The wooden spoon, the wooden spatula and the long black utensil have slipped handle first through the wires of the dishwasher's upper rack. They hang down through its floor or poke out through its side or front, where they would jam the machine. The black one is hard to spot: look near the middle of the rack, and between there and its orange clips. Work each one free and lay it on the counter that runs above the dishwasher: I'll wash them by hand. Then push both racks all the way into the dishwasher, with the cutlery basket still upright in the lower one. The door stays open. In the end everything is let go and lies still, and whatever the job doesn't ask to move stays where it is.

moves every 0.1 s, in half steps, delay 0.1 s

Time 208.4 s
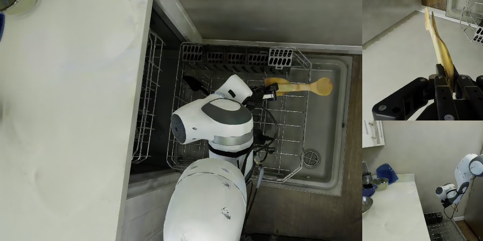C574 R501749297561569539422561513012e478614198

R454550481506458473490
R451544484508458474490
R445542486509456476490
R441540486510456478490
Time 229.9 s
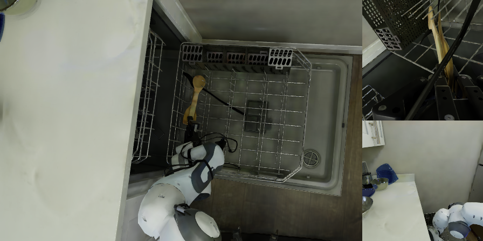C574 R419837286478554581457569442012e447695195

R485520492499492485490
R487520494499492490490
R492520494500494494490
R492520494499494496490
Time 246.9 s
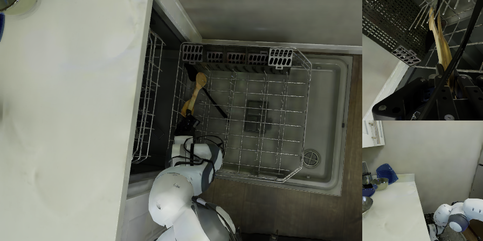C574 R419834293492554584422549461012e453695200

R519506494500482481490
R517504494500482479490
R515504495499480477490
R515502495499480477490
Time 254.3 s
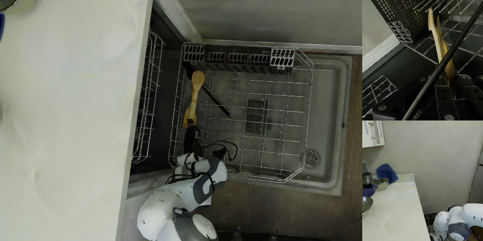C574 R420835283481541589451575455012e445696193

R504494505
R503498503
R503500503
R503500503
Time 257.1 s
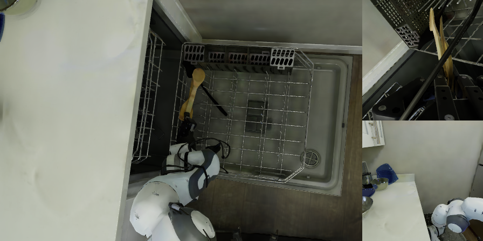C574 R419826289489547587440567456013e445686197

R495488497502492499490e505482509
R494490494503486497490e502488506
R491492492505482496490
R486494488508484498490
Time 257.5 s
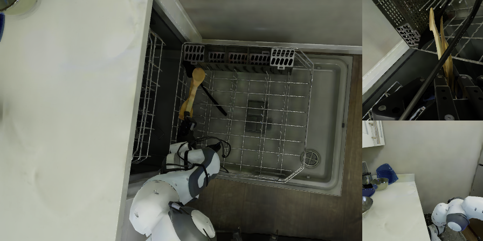C574 R419825290487548587441567455013e445685198

R481496485510488499490
R477496482513490500490
R473500481515492499490
R472504480515492499490
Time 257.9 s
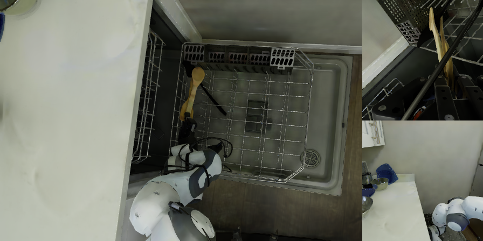C574 R420825289485545588444569455013e445685197

R472508478516494499490
R471512476516496497490
R470516474516496497490
R470518474515496495490
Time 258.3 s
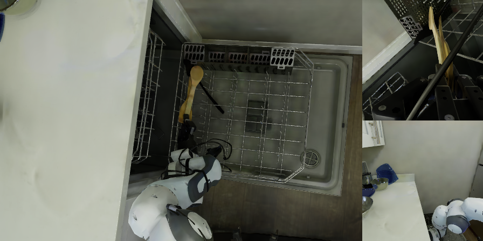C574 R418825287485540591444572459012e443686196

R469520476515496495490
R470520478515496495490
R469522481516496497490
R472520484512496498490
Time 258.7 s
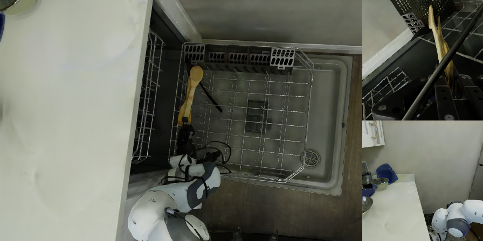C574 R417825284486534593445576464012e442689193

R473520488508496498490
R475516489506496498490
R476514491
R476512491
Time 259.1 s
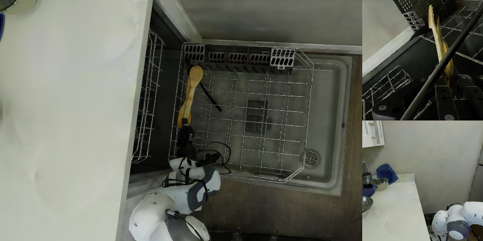C574 R417826284486532594446577466012e442692192

R476512491
R478512490
R480512492
R487508494
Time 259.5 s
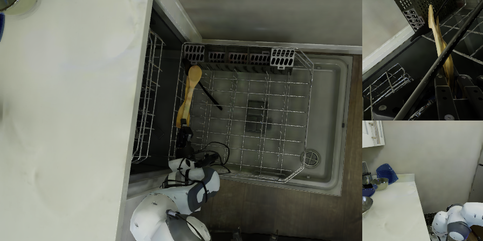C574 R415827283486530594447578467012e442693191

R493504498
hold
hold
hold
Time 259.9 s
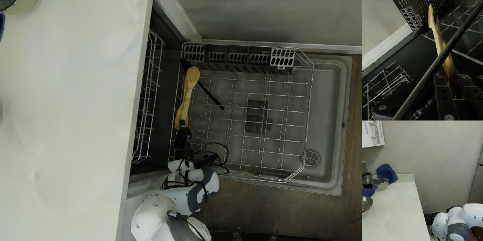C574 R414828283485530594447578467012e442695191

hold
R506500504494504506490
R511500509491506511490
R517502513487510519490
R522504516484512522490
R523506518481514525490
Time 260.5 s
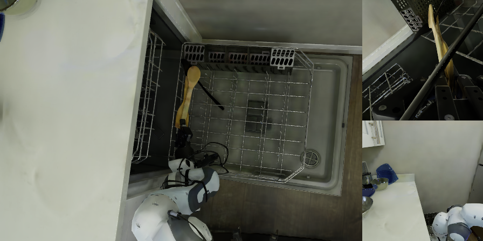C574 R415828284486530594443575467012e443695191

R523506518479514526490
R520506517479514526490
R519504515478514524490
R519504515480512523490
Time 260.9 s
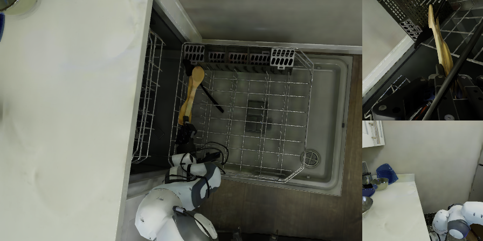C574 R417829286488534593435568467012e445694194

R519504513481512521490
R518506511483510518490
R520508508483510518490
R521508508483512518490
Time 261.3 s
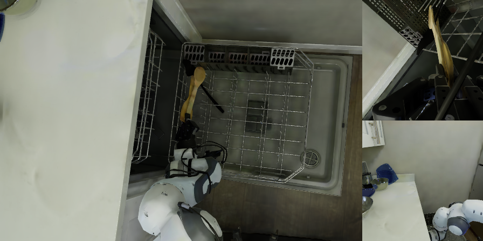C574 R419829289491539591427560467012e447692196

R521508508483510518490
R518506505485508513490
R515504501489504510490
R514504498492502507490
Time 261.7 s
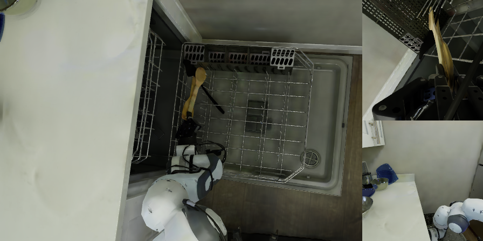C574 R420830290492543590422554468012e449692198

R513504496493502504490
R513504496493502504490
R513504496493502504490
R511504496493502504490
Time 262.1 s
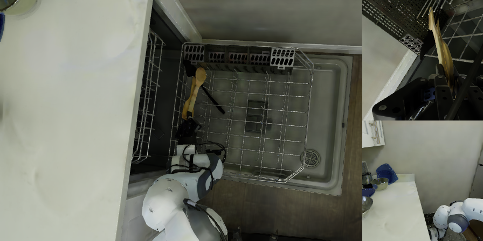C574 R421830290492543590421553468012e449692198

R510500497495500504490
R507498496
R505498496
R503498495
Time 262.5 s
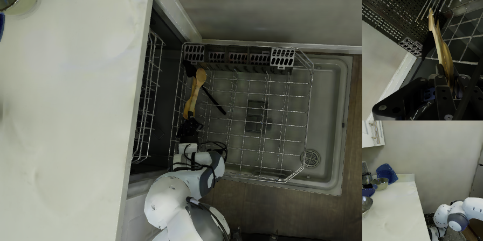C574 R422830291491545589420550466012e451691199

R501498496
hold
hold
hold
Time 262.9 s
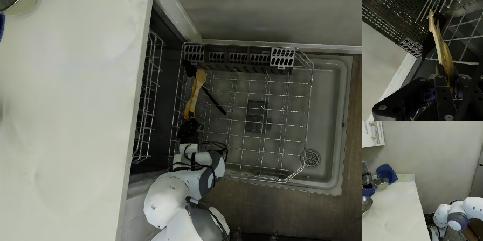C574 R422830290491546588420550466012e450691200

hold
hold
R501500497501506504490
R502500493501510510490
R505502490501516515490
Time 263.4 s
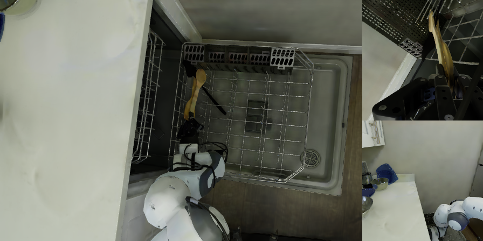C574 R422830290492546588420549466012e450690200

R505500490500520519490
R506498492502522520490
R508498493502522520490
R510498492502524520490
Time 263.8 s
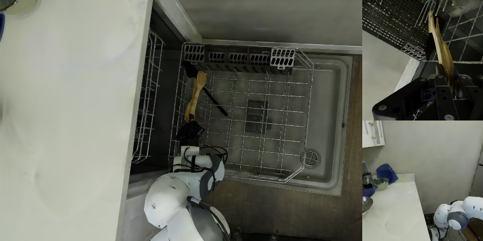C574 R423831288494546588414542472012e451690200

R512498492502524520490e521500514
R511498494502520514490e519500515
R512498498501514508490
R511498503501508504490
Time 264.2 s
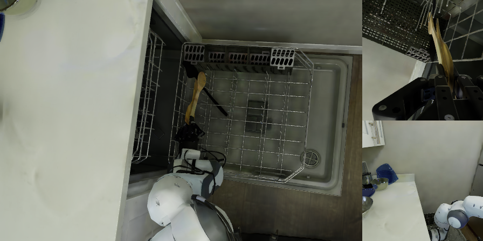C574 R423831286498546589408534480012e452690201

R512498505
R509498503
R509498503
R510498505
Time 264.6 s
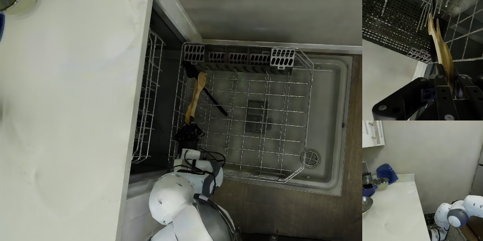C574 R423831286499546589407533481012e453690202

R510498505
R510498505
R508498506
R508498506
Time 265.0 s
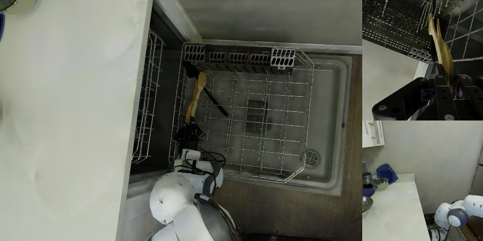C574 R423831286499546589407533482012e453690202

R506498504
R502498506
R499498504
R497498503
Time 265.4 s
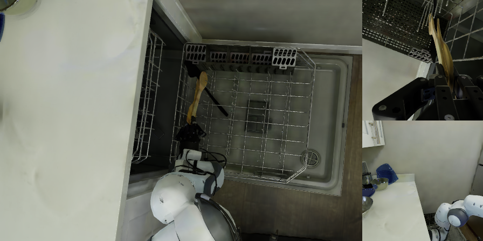C574 R424831286500546589407533483012e453690202

R497498503
R497498503
R497500503
R497500503
R497500503
R497500503
R497500503
R501502502
R504504501499500498490
R508508499497500497490
R510510499496500495490
R514514498496500493490
R518516496493500492490
R518516496494502494490e515506508
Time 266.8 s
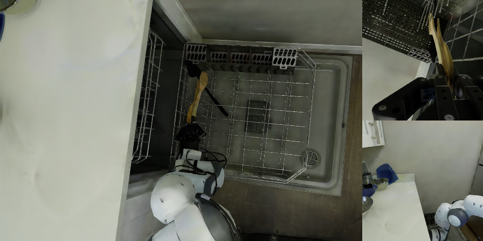C574 R424831286500545589408534482012e454690202

R516516497494502496490e514506506
R516516497495502497490
R513516496495502497490
R509516495
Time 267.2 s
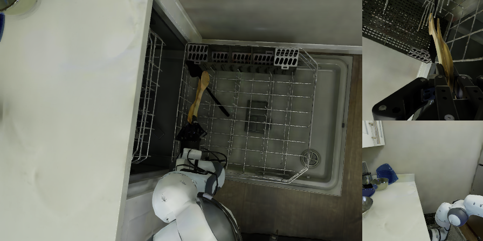C574 R426831287501546589408536483012e454690203

R508516493
R506516494
R504514494
R502514493
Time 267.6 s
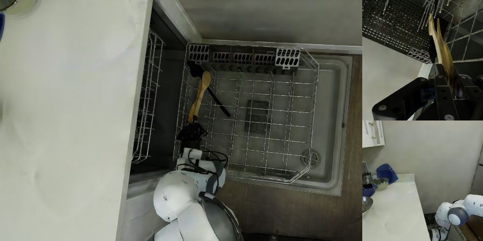C574 R426832287502546589409537483012e455690203

R500512494
R498508494
R497506497
R495502497
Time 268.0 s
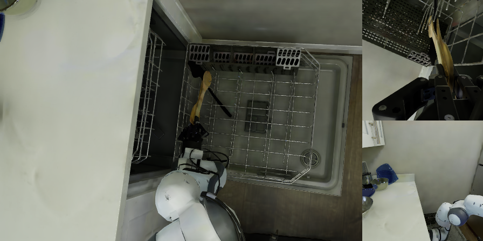C574 R427833286502548588409537482012e456691203

R494500500
R494496500
R494496500
R494496500
R494496500
R494496500
R494496500
R494496500
R496496506499496496490
R497498509498492492490
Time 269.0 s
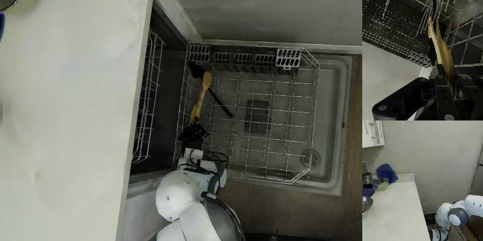C574 R427834286502548588409536482012e456691203

R500498513494490489490
R503498516494488487490
R506498517493488485490
R506498519495486485490
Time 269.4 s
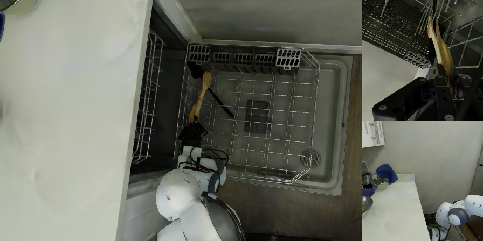C574 R426834287501550587411541478012e456691203

R506496519495486485490
R506494519495486485490
R507494521496486487490
R507494521494486487490
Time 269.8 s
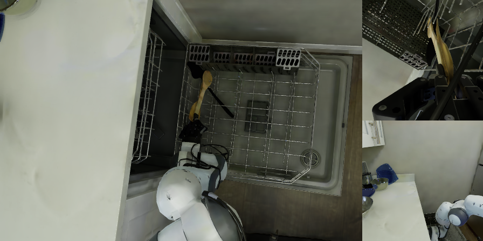C574 R426834289500553585416546471012e457691203

R507494523493484485490
R507494523495484485490
R507492523495484485490
R508492525495484485490
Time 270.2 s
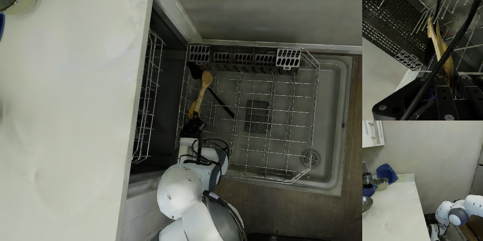C574 R426834291498556583421550464012e457691204

R511492526496484487490
R511492526496484487490
R512494524499488490490
R512494519501492491490
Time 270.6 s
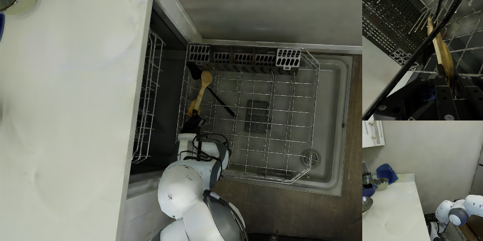C574 R426834293496560580426552458012e458691204

R513494515503494495490
R513496513503496497490
R513496513503496497490
R513496513503496497490
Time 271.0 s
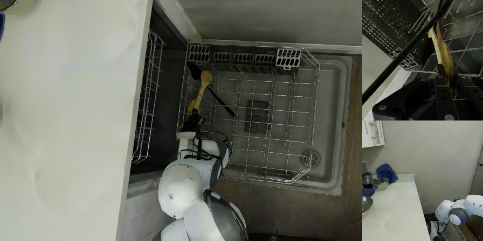C574 R426834293496560580428553456012e458691204

R512496511
R511496509
R509496508
R507496508
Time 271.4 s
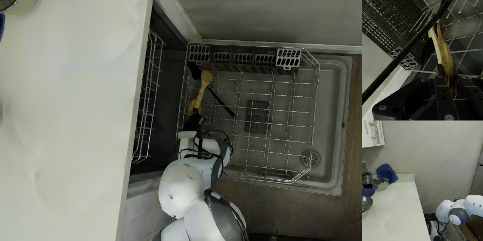C574 R426834294495560580429554455012e458691204

R507496508
R507496508
R507496508
R507496508
R507496508
R507496508
R507496508
R507496508
R504498505503498497490
R499500503502496493490
R497500503501494489490
R494502502502492487490
R492502502501494485490
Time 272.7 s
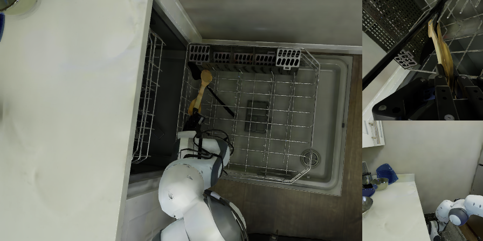C574 R426834294495560580432556453012e458691204

R492502502501494485490
R492502502501496485490
R493502504501496485490
R492498507501500489490
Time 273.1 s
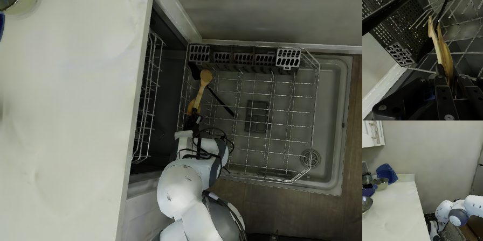C574 R425834294495561579438561450012e458692204

R492496509500502494490
R492492509499506496490
R493490511499506498490
R491488511499508498490
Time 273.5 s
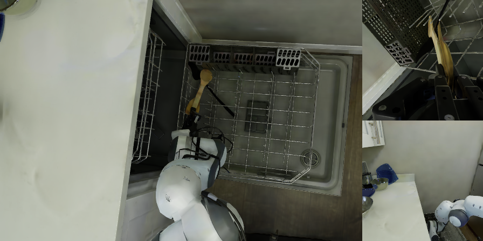C574 R424834294497561579440562450012e457692203

R491486511499508498490
R490484509497508499490e507492508
R490482509497508499490e507490508
R491482511497508499490
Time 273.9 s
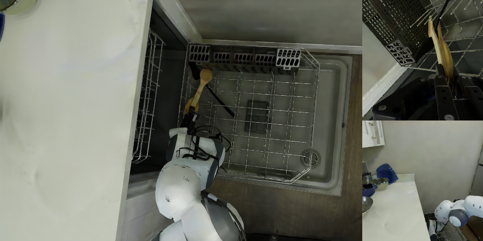C574 R423832296499562578439562450012e457692203

R491480511497508499490
R491478511497508499490
R491476511496510499490
R489474512496510499490
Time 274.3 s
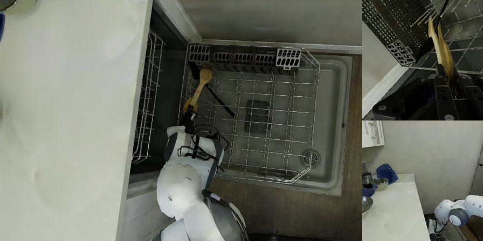C574 R422832297501563578438561451012e458692204

R489474512496510499490
R491474511496508499490
R491474511496508499490
R491476511496508499490
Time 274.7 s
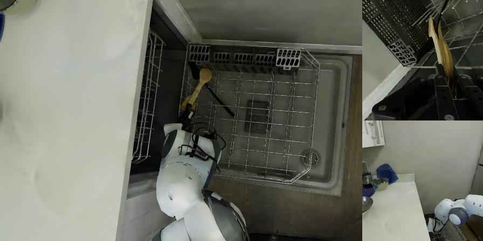C574 R421830298503564576437560452012e458691204

R491476511496508499490
R491476511496508499490
R489474512498508501490
R489474512498508501490
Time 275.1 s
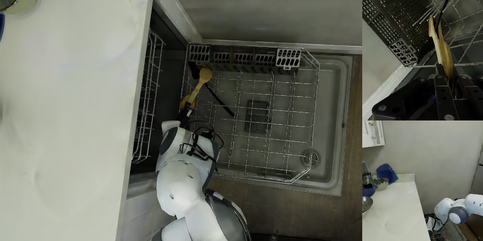C574 R420828299505566575435559452012e459690205

R489474512496508499490
R489474512496508499490
R489474512496508499490
R489474510496508499490
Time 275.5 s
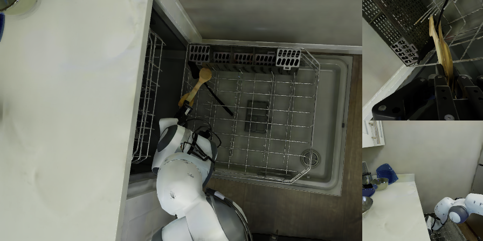C574 R419826301507567574434558453012e459690205

R489474510496508499490
R489474510496508499490
R489474510496508499490
R489474510496508501490
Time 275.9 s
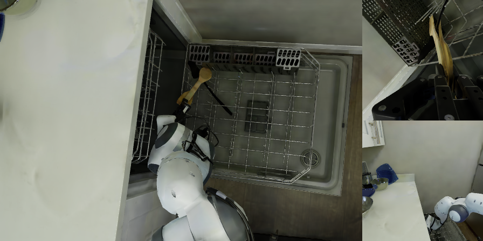C574 R418824302508568573432557454012e460689206

R489476510496508501490
R489476510496508499490
R488476508496508499490
R488476508496508499490
